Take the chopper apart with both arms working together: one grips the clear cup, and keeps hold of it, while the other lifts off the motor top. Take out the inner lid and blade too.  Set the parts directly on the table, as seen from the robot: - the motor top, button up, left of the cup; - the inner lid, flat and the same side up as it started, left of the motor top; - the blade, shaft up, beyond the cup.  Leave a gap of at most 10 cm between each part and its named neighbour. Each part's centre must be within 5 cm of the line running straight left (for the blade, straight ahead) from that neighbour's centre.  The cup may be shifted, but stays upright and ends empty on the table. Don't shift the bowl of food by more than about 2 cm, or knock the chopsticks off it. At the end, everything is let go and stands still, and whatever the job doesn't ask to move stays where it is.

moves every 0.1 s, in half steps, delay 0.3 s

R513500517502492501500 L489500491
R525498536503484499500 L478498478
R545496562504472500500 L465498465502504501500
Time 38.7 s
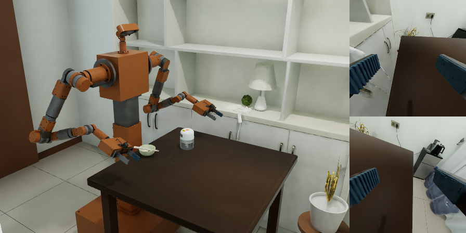C519 R446675597577535446454471416088e318671662 L573674743576536445443495418089e463684827

R561498585506462501500 L453500458505510503500
R575496601507454500500 L450498459518524506500
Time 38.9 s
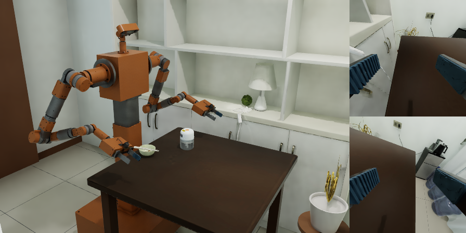C519 R449675601580536452460472413088e317671657 L571674742576536445443495418089e461684824

R581498611509450501500 L454498461530536508500
R582494612509450501500 L455494462533538508500
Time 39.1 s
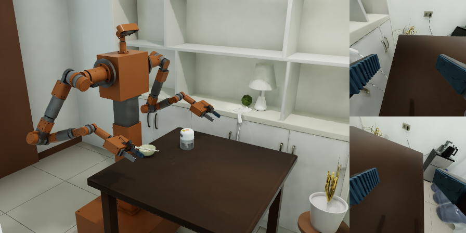C519 R453676608584538461469474408088e317671652 L567675738574538444441496419089e460684823

R585492611507448500500 L457492463531538507500
R585496611507448500500 L456490465530540508500e647484483
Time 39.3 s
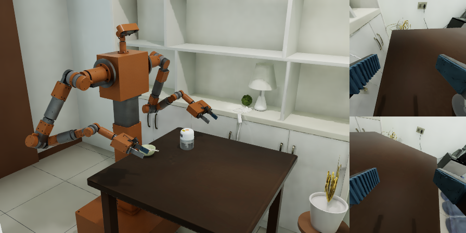C519 R462676621589540479487478403088e321671640 L561676735566546441433501426089e466685823

R583498610509450501500 L457490467531538507500e645476467
R584508613509448501500 L458490468529538506500
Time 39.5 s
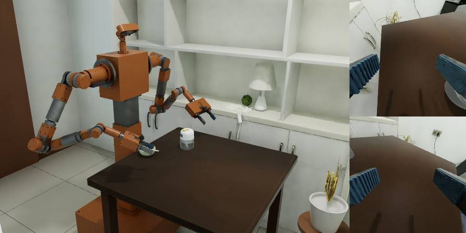C519 R472676637591541504512483402088e331672627 L554677730552559438420508441089e484685823

R584516613508448498500 L457492467531538507500
R582526609510450499500 L457492470531538507500
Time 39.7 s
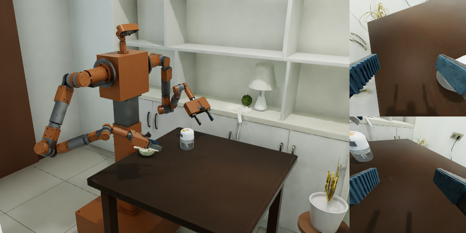C519 R478678645589542518527486405088e340672620 L549677728543567439413511452089e495683821

R582538609512450500500 L456490469530538508500
R578548607510448499500 L454492472531538507500
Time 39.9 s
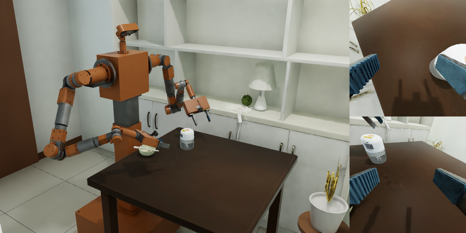C519 R487680657583542537545489412088e352673614 L544677725531575442407513467089e508680815

R574556607509448501500 L454490472531538507500
R567554595509454501500 L453492474530538508500
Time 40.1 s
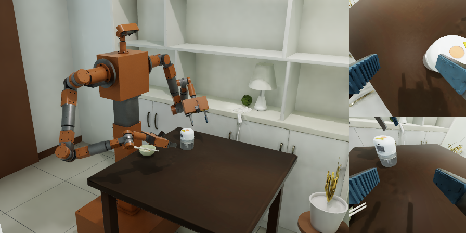C519 R495685669573541554562493422088e366674612 L538677722519583448402512483089e518676807

R560548587510460499500 L450494475530538508500
R544532563507472500500 L462494482525528505500
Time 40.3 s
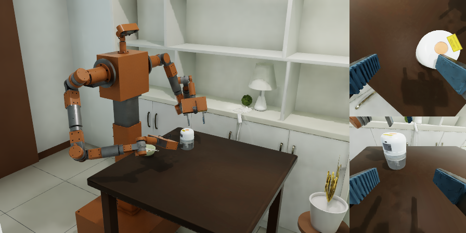C519 R502692680560539569576497435088e381675615 L532677720509590457401510500089e525672797

R530516543504482500500 L471492485517520503500
R517504526502490497500 L487494490508510502500
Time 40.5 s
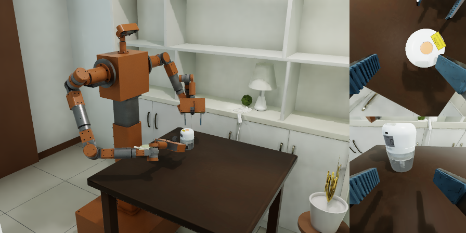C519 R509699689547537580586499449088e395674620 L527677718500595468401505516089e529668788

R508496514 L499496495
R504492509
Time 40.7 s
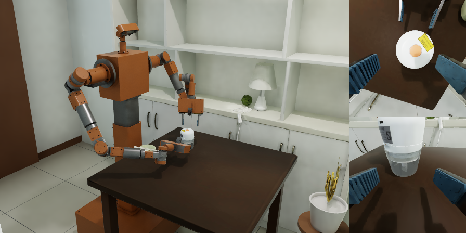C519 R512702695539535585591501458088e404673625 L523677716495597477404501526089e531665781

R502494508
R502494508
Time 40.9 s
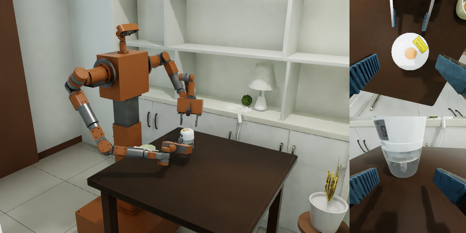C519 R514703696538534586592501460088e407673627 L521677715493598479405500530089e531664779

R501496505
R501498503
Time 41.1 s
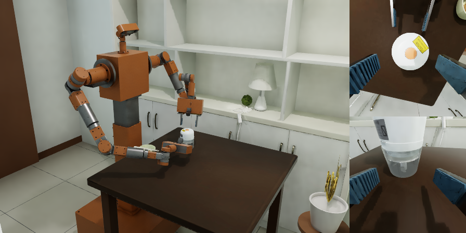C519 R514703696538534586592500460088e408673627 L521677715493598479405500530089e531664778

hold
R501510514 L498504499
R501522526 L498508496
R505526543 L493512496
R511528556 L491514495
R512514547 L492516493
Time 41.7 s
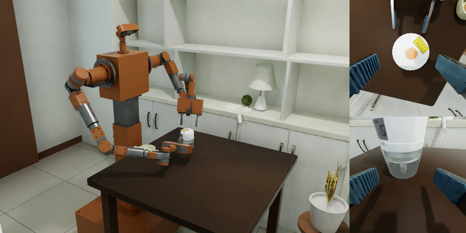C519 R514704698538534586592500460088e408673628 L521677715493598479404500529089e531664778

R512504535 L492516493
R511502528 L493512496
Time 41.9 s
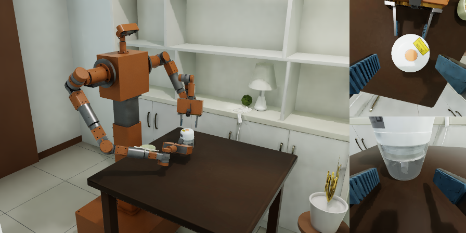C519 R515707703538534586592500460088e409674632 L520678714494598479404500529089e530664779

R509500524 L495508497
R505500515502500501484 L498504499
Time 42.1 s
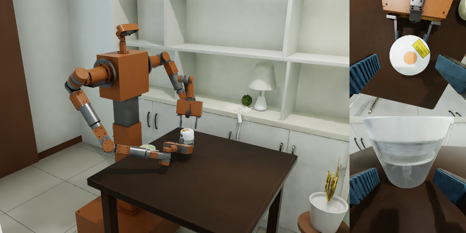C519 R516708707538534586592500460088e410674635 L520680714494598479404500529089e530665779

R501500505502500501484
R500500500500500500487
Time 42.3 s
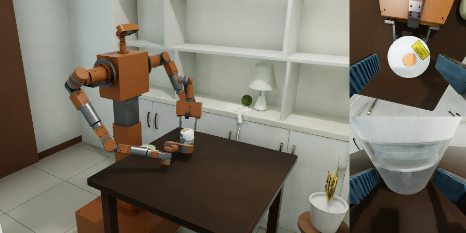C519 R517709710538534586592500460088e412674637 L519681713494598479404500529089e529665779

R500500500500500500487
R500500500500500500487
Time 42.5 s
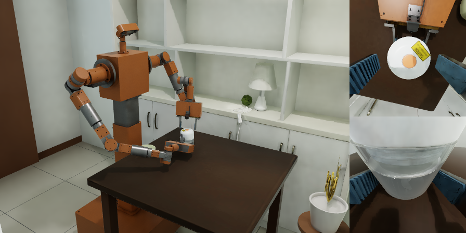C519 R518709711538534586592500460086e412674638 L519681713494598479404500529089e529666780

hold
hold
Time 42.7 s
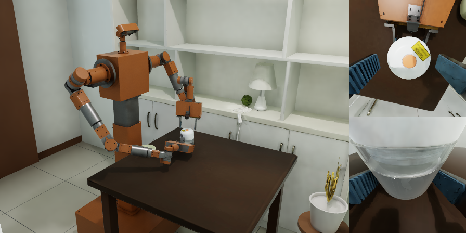C519 R518709711538534586592500460086e412674638 L519681713494598479404500529089e529666780

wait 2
L497514501
L495526501
L496528502
L499526502
L501524503
